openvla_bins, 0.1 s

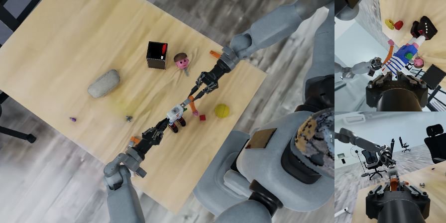R 102 -57 1192, -71 70 5, -63 -66 42, 23. L -2 37 1185, 63 -70 35, -63 -19 76, 13. Camera 1356, -1 -22 -97

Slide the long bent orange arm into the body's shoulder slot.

128 129 128 124 131 127 0 128 128 128 128 128 128 29
